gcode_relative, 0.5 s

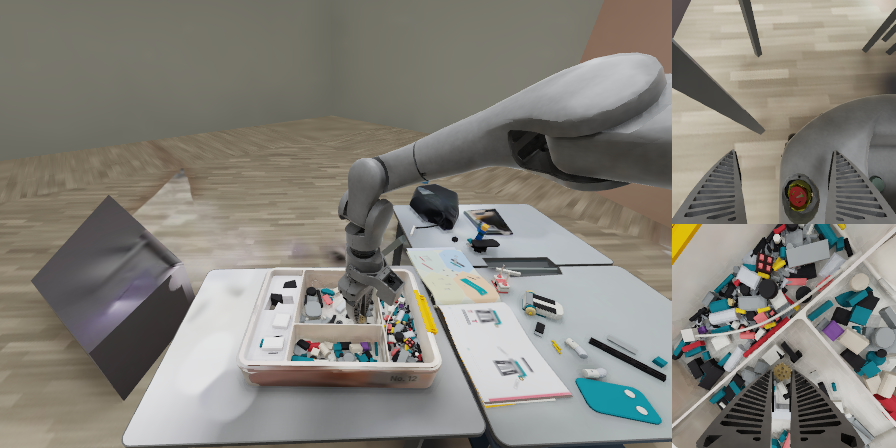R 532 -29 31, 16 -1 -99, -74 66 -13, 22. L 204 265 -206, 35 0 -94, 0 -100 0, 119. Base. Camera 42 24 590, 86 1 -50, 2 -100 0

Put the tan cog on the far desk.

T1 G91 G1 X-4.0 Y-16.7 Z76.0 A-0.2 B0.6 C0.0 S20.3
